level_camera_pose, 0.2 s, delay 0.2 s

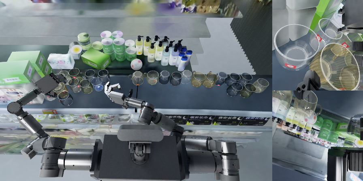R -102 892 646, 30 17 94, 92 21 -34, 124, tips -61 -29 152, -103 -170 146, -79 -191 142, -6 -90 64. L -563 922 671, -17 96 20, 24 -15 96, 80, tips -55 69 137, -78 164 130, -53 184 130, -11 105 32. Camera 1013, -1 82 57, 100 1 0
R474723411530517594592521466124t500500500i500500500m500500500r500500500 L359731418483596520524485596080t500500500i500500500m500500500r500500500

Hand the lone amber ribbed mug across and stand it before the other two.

Rt501500500 L359731418483596520524485596047t499500500i499501500
